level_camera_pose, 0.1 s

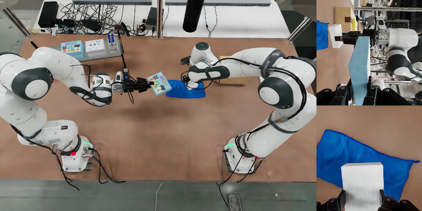R 252 1035 643, 2 100 0, 93 -2 37, 59. L -20 899 536, 100 0 8, -1 -100 4, 27. Camera 1159, 2 91 40, 100 -2 0
R563759411502600500593498537059 L495725384600500508499400504027

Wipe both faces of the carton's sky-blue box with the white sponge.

R560769413501600500590500543020 L494724384600500508500400500000
